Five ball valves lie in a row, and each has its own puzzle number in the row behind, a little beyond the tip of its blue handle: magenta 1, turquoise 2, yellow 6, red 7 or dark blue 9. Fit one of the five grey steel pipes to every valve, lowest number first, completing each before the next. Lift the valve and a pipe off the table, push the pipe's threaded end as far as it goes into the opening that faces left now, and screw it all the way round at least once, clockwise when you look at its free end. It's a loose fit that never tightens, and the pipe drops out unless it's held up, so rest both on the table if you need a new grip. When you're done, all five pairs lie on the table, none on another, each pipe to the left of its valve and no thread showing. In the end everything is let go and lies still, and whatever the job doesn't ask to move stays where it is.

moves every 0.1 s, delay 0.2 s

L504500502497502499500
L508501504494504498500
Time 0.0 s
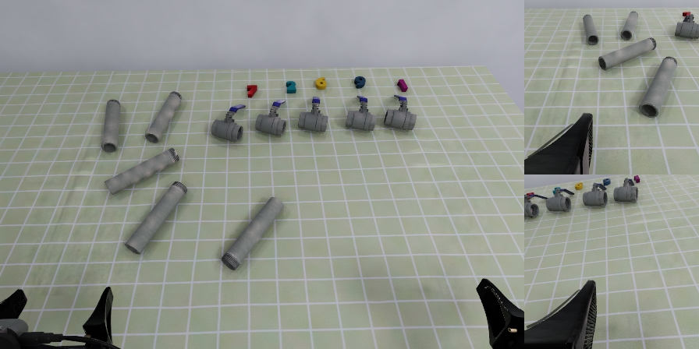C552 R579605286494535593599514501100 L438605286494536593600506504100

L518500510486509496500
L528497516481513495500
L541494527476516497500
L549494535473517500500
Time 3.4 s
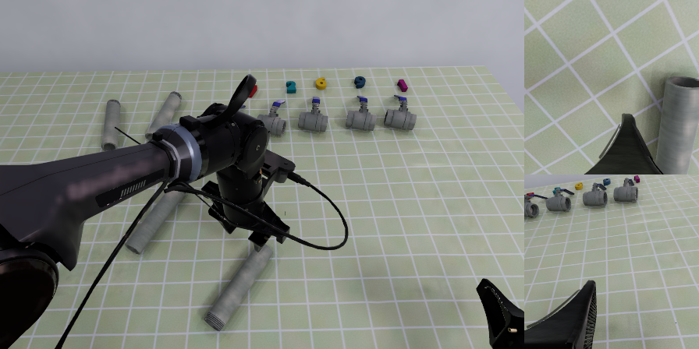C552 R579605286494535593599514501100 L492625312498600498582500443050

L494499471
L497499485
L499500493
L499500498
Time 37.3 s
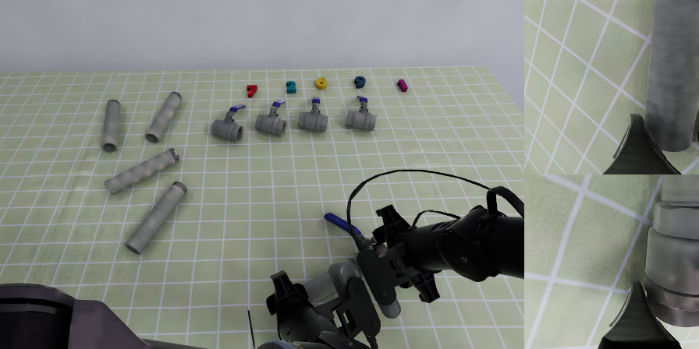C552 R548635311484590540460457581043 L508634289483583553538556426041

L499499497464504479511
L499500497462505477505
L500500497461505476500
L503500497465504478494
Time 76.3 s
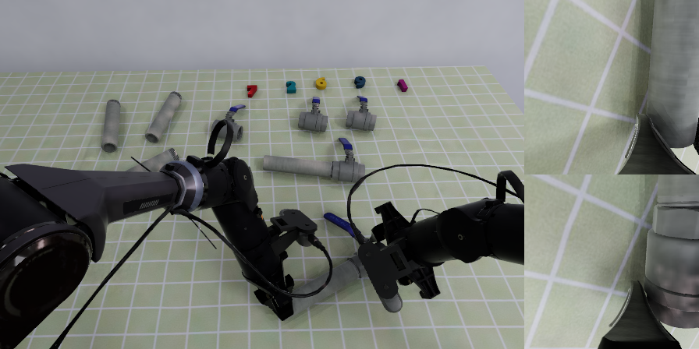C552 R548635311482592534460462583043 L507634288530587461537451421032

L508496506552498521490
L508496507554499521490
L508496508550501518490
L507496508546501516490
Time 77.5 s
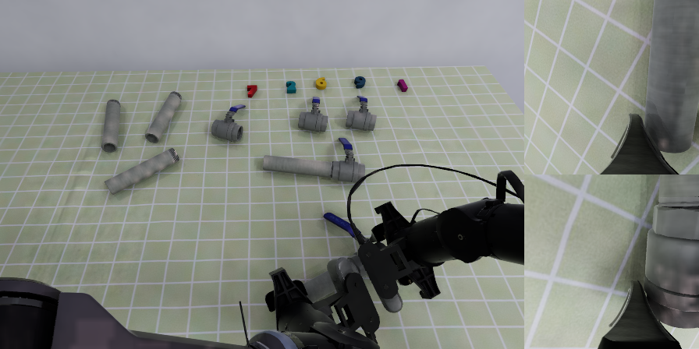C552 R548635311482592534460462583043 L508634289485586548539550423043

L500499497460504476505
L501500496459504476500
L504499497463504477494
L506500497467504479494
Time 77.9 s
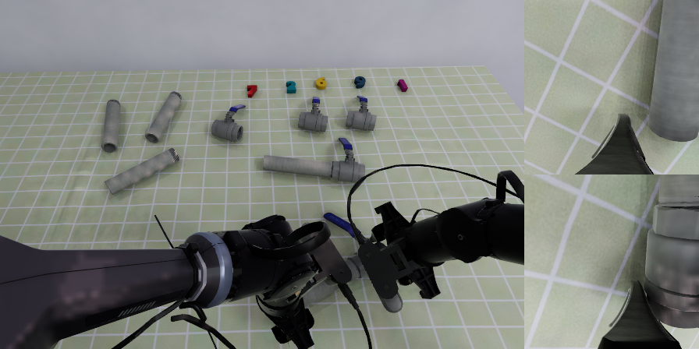C552 R548635311482592534460462583043 L506634289506600506546503411055

L505502496475503485488
L505503496482503489491
L503502497491502494493
L502501499496501497500
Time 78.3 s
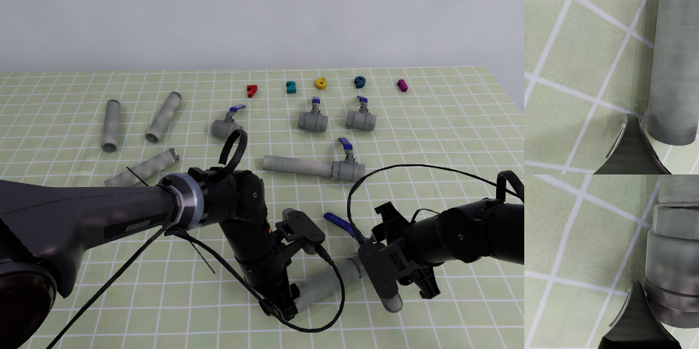C552 R548635311482592534460462583043 L506634289527592471541462417044

hold
hold
hold
hold
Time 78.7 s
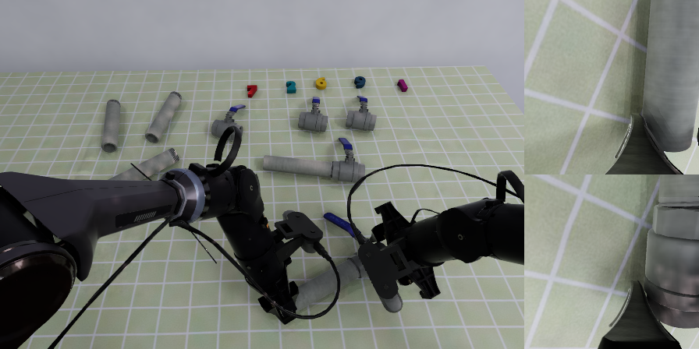C552 R548635311482592534460462583043 L507634288530589465538456419039

R500499500 L502500501504499502483
L504500502507499504483
R500495500 L507496505515499508491
R500491500 L509491507522499511491
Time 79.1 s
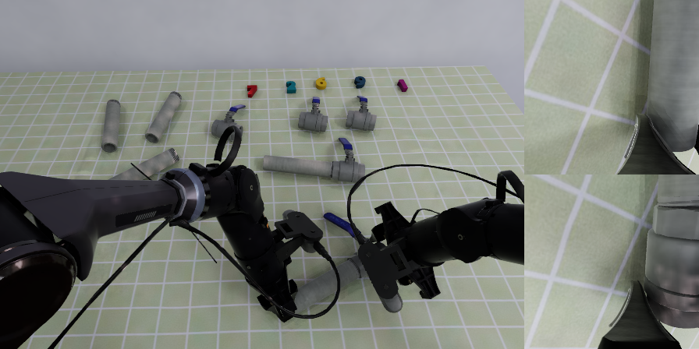C552 R548635311482592534460462583043 L507634288529589466538456418032

R500486500 L510485507529499514491
R499481500 L511479509532499514490
R500479504 L511478511535499513490
R500477510504501501490 L511479514536499511490
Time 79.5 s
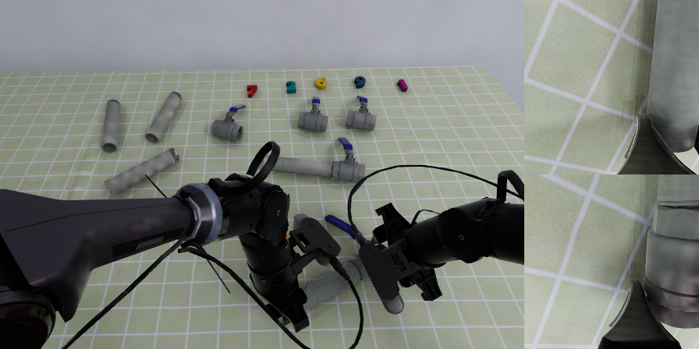C552 R549635309483593531459465584043 L508634287512598484543480412032

R507478518506503502490 L518482524534501508490
R514479524507505502490 L524484531532503505490
R524481530507508502490 L535486540525506501490
R531482533507509502490 L541487545518508498490
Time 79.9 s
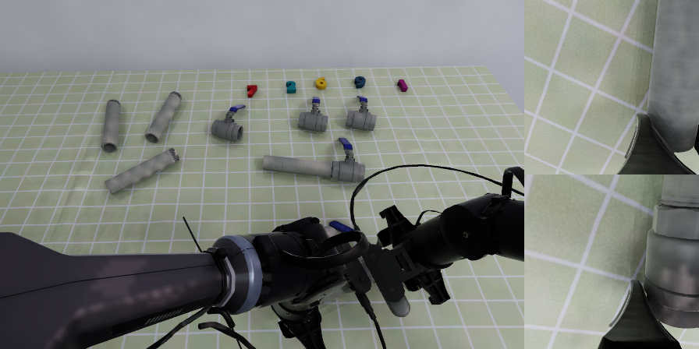C552 R551634308485595528460469586043 L509631288493598517538518409032

R538483536507511502490 L547487549512511496490
R541484536506512502490 L549488552508513495490
R543484537506512502490 L551487554506514494490
R543484537505513501490 L552487554505514494490
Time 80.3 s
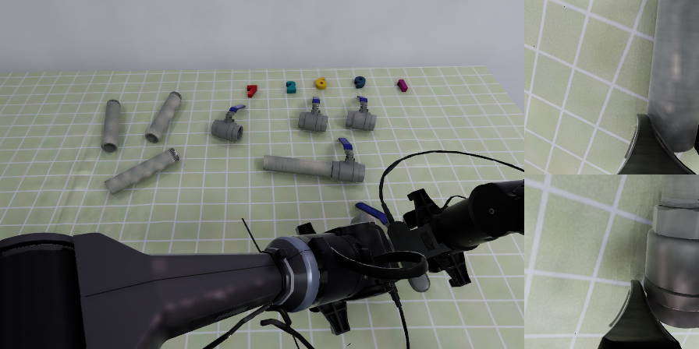C552 R563633315489594531471467590043 L519631300491594532528533410032

R543484536505512501490 L552487552504514494490
R542484535505512501490 L553487550504513493490
R539484532505510501490 L549487545504512493490
R535484530505509501490 L546486541504511493490
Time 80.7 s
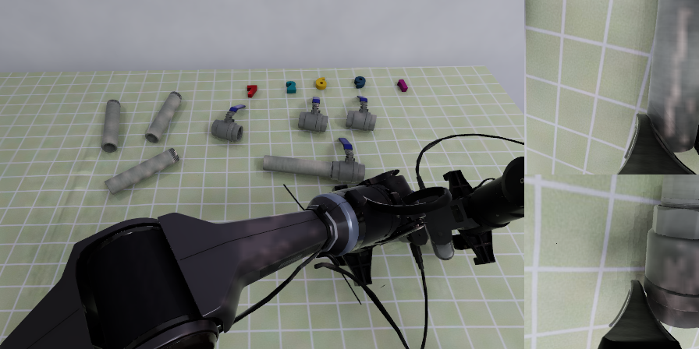C552 R578633324494594533485467593043 L533631316496594533513533407032

R525486524505507501490 L536489532504508493490
R518488520505505500490 L529491524504505493490
R509492515504502500490 L521496515506502492490
R504494513504501500490 L516499510508501492490
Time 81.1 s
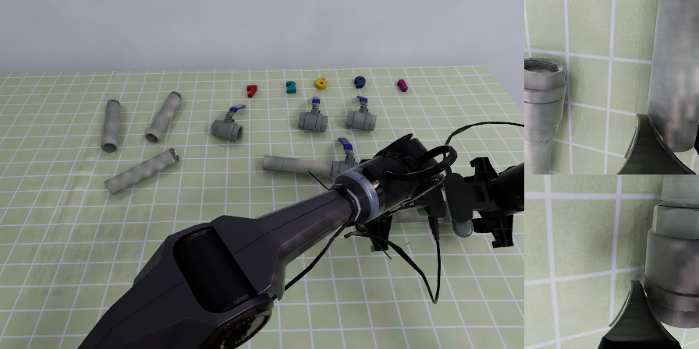C552 R590634330497594534496466594043 L544632328501594533502533406032

R501495512504500500490 L513500507510500492490
R501496512504500500490 L513501507512500491490
R500498511503500500490 L512500506512500492490
R500499510 L512500505511500493490
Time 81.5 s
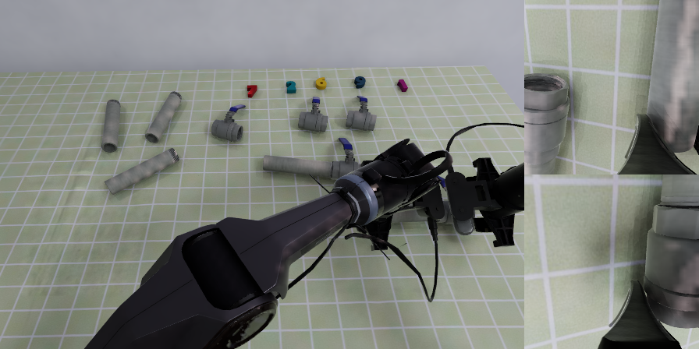C552 R591635331497594533497467594043 L545635329504593537502537407032

R501499509 L512499505508501493490
R501499508 L512499505505501494490
R500499508 L512499504504501494490
R500499508 L512499504504501495490
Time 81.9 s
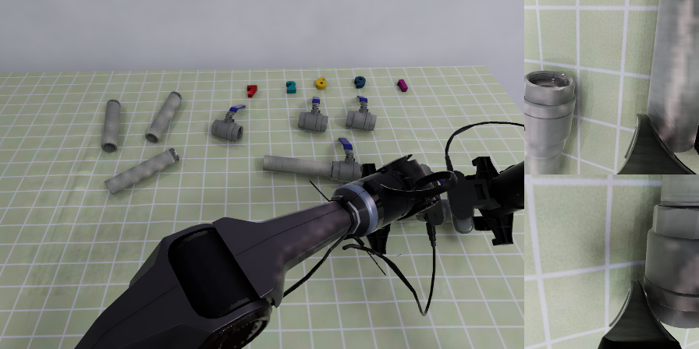C552 R591635332497594533497467594043 L545635330505590543503542410032

R501499507 L512499504504501495490
R501499507 L512499504503501494490
R500499507 L512499503503501495490
R500499506 L512499502503501495490
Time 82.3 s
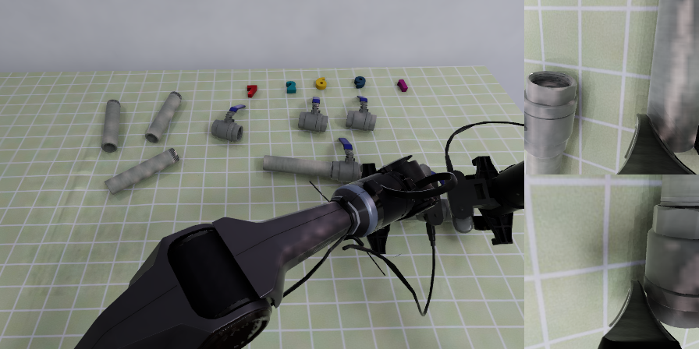C552 R591635332497594534497466594043 L545635330505590543503543410032

R500499504 L511499502502501495490
R500499503 L510499500501501496490
R499499502 L509499500501501496490
L509499499501501496490
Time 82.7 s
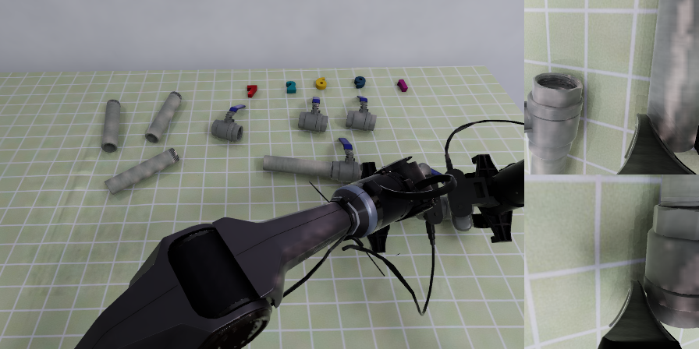C552 R591635333498594535497465594043 L545635331505589545504545411032

R500499501 L504499500501501496490
R501499501 L499500500501501496490
R501498501500500500515 L499500500501501497490
R501498500500500500515
R503496499500500500523
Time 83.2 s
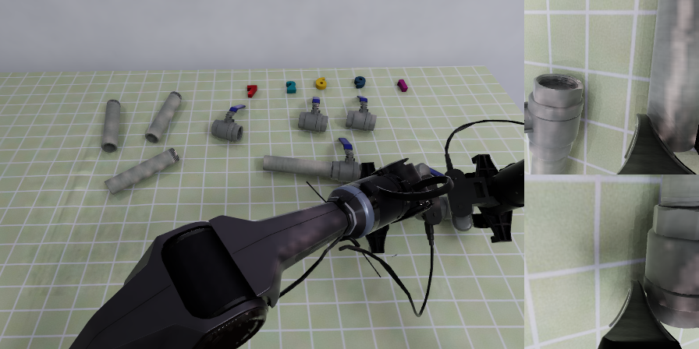C552 R591636333498594535497465594045 L545635331508589546504546411032

R505495495500500500515 L499500498
R505495492499500500507 L499500497
R504496490 L499500497
R505494489 L499499497499499500515
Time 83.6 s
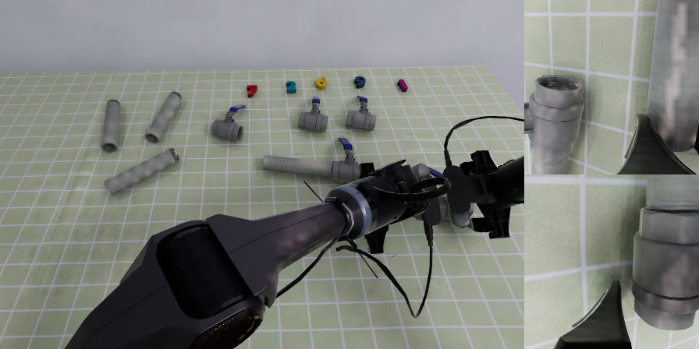C552 R591635335498593537496463593069 L545635331509588546504546411032

R505492489 L499499497499499500515
R505488489 L498496495499500501518
R506484491 L494494493498500502509
R507480492 L493488492498500503500
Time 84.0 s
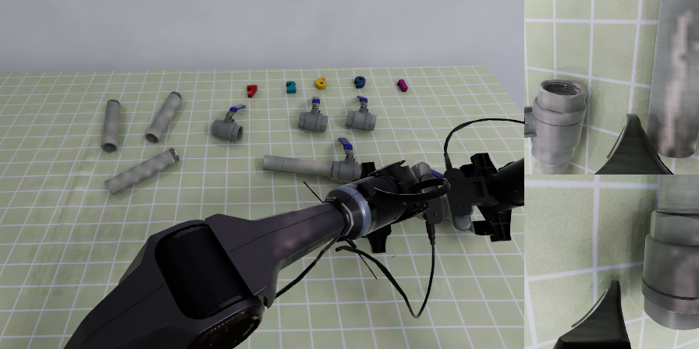C552 R590635333497594535496465594069 L547635332512587547505547412047

R508479493 L493482491499500503500
R508483494 L493484492499500503500
R508487496 L492488493499500504500
R508490497 L490494495498499504500
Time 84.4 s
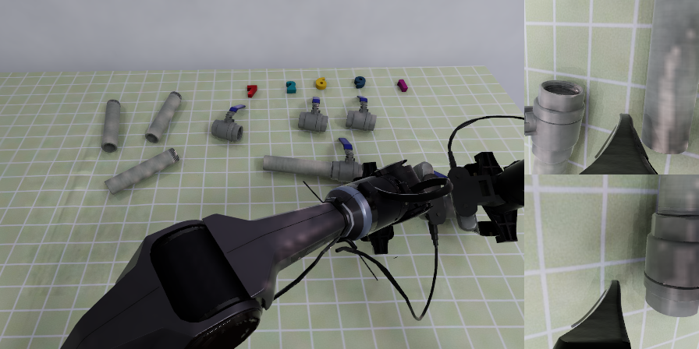C552 R590631331496594534496466594069 L547633330513587547506547412053

R508491498 L490496496498499505500
R508491498 L490496496498499504500
R508491498 L490495496498499504500
R507492499 L493495497499500503500
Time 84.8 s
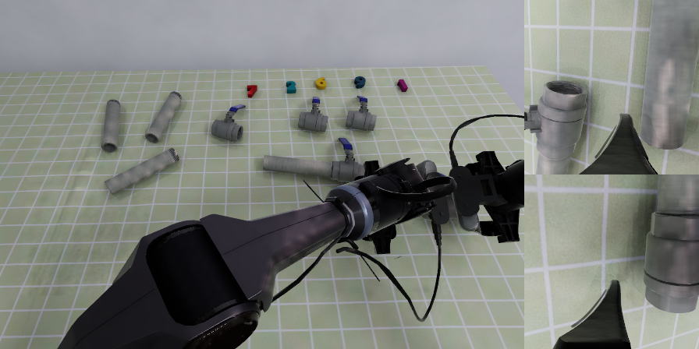C552 R590631331496594534496466594069 L547632330512588547505546412053

R504496499 L496497498
R502498499 L498499499
hold
hold
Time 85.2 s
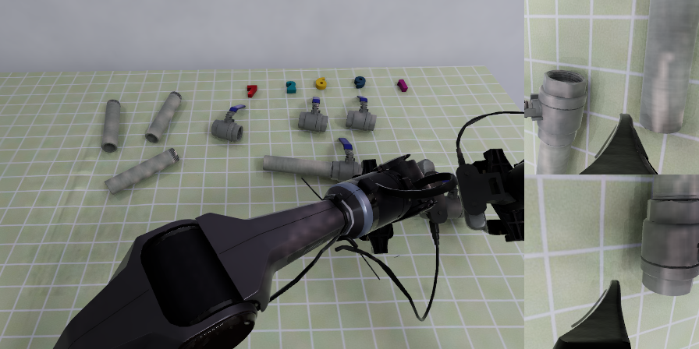C552 R592629330497594535496465593069 L545630329510588546505546411053

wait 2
R500498499 L500495497
R500495499 L499490495
R499490498 L495481491
R498487499 L492474489499499500500
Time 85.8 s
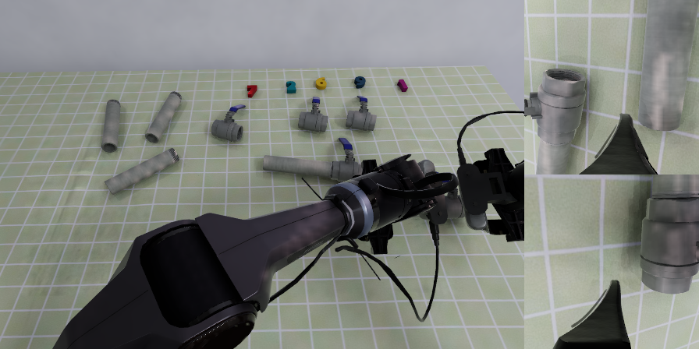C552 R592628330497594535496465593069 L545629328510588546504546411053

R493483507501501501500 L476475495497497501500
R487479515502501502500 L463478501495495502500
R479476527503502503500 L443489512493492504500
R472476534503502503500 L428497522491490504500
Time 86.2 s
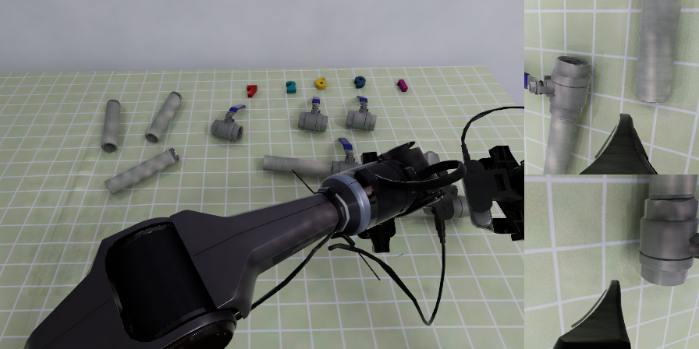C552 R592625329497594534498466594069 L542621325509589545505544410053

R465477540503503504500 L417502526489488504500
R460480543502504505500 L412504525488487503500
R456482546502504506500 L412504521488487501500
R454483547502504506500 L413505518488487500500
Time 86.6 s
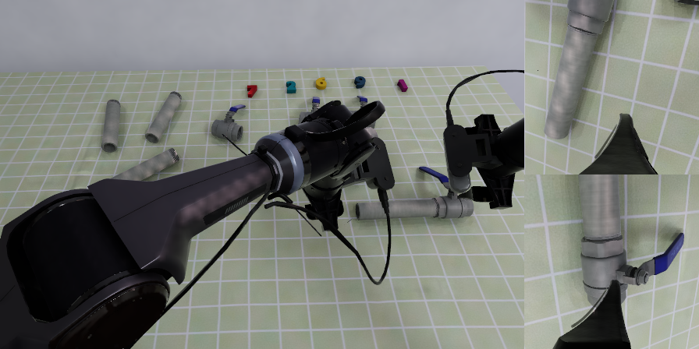C552 R583617340495592538502462593069 L518618331501593536514535407053

R452487547502505506500 L416505516488487498500
R450490547502505506500 L418505515488488497500
R449495546501505506500 L419504514489488495500
R449499546501505507500 L420504513490488494500
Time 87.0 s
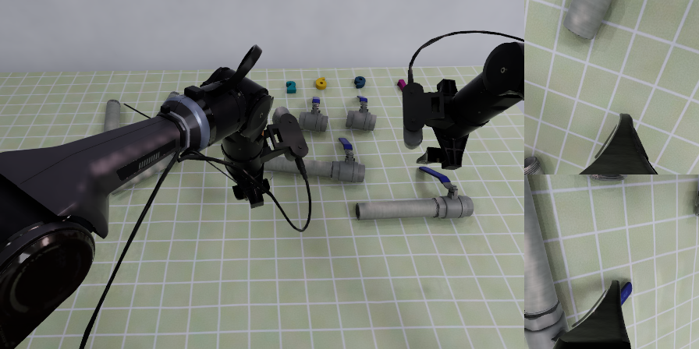C552 R568611355491591540510460591069 L489619338498597523529523407053

R449506543501505507493 L420503513492488493500
R451510542501504507493 L419502513493488492500
R455515537501504506491 L419502512495489490500
R459517533501503506495 L420501513497490489500
